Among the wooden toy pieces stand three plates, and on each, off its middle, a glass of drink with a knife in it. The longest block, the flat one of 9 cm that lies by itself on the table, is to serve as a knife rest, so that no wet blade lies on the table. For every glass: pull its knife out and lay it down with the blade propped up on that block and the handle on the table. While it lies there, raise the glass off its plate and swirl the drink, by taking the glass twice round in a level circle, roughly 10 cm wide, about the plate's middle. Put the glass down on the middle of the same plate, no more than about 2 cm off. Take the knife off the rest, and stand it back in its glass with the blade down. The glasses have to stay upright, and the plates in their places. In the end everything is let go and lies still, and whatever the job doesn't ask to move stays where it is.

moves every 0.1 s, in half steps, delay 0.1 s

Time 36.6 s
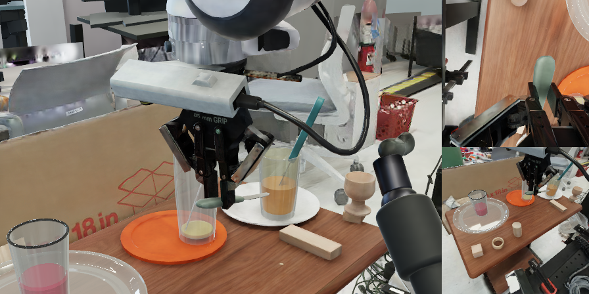C521 R494575408501600502412500548018e572446346

R424430465468488515490
R423430468468488513490
R420434474468484513490
R421436478469480511490
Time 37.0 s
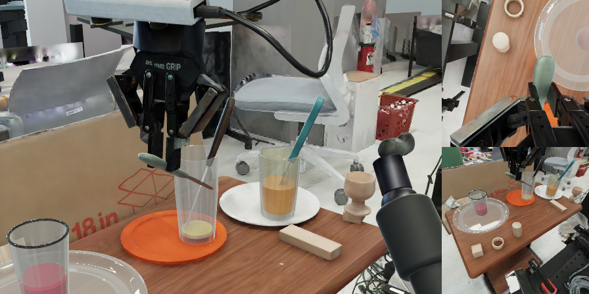C521 R478561401492598480408500539018e569447347

R426440483469480510490
R428444484469478510490
R434456483472478508490
R438464482474480506490
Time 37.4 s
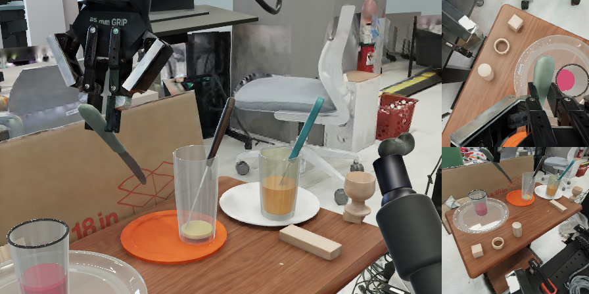C521 R464550397490591459403501524018e561453354

R442470475474478505490
R447474472474480505490
R467484484483486502490
R474490486487488501490
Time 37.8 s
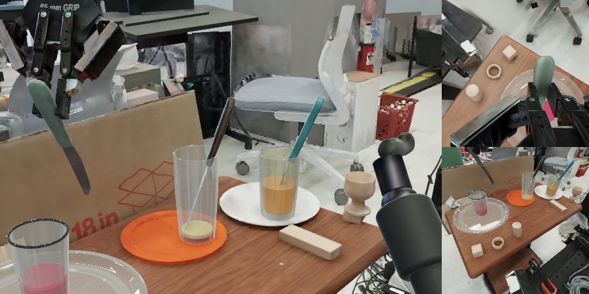C521 R454547393494583444401501512018e553462361

R478490479487488501490
R472492477485490501490
R478496487487492501490
R486492489491492502490
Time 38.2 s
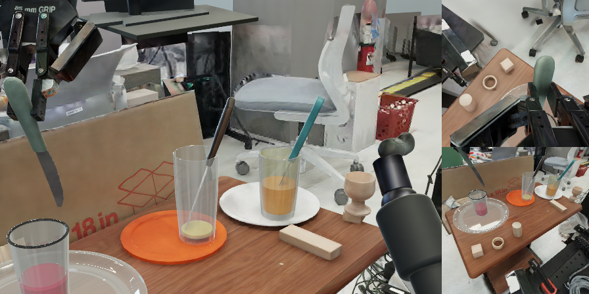C521 R450546389498578437400501504018e548467365

R488492489493492503490
R489494487494494501490
R488498489492494500490
R486496489492494500490
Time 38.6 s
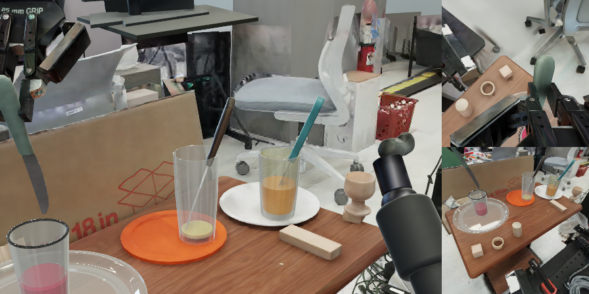C521 R448545386501575434400501500018e545472367

R490494492494496501490
R495494497
R498496500
R500496498
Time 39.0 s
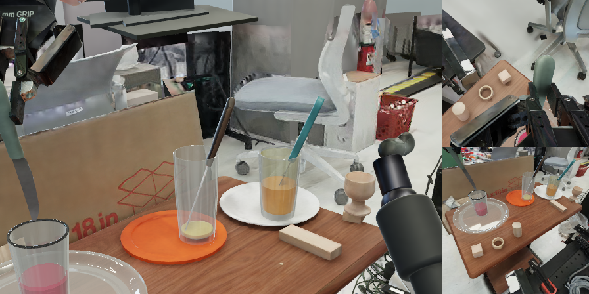C521 R447545385502573432400501498018e543474368

R498496498
hold
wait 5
R500510502
R499518504
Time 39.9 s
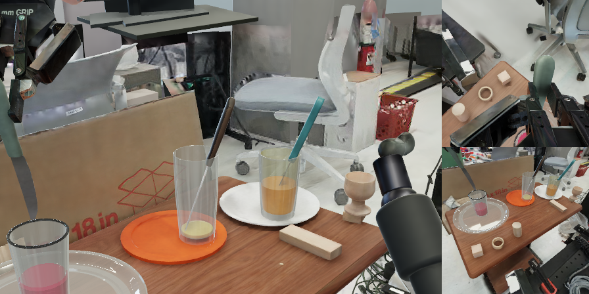C521 R447545385502573432400501498018e543475368

R500542510
R499558514502498502490
R500572516
R499566514
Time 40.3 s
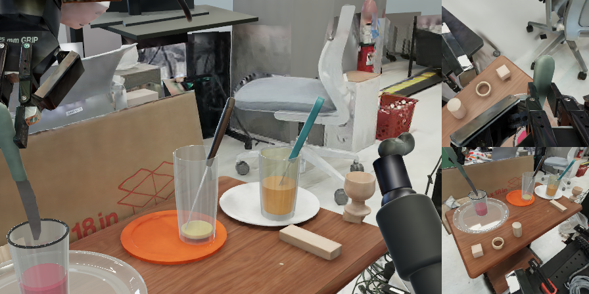C521 R446556387502573432400500497018e542478370

R500540510
R500530508
R500528508
R500534508
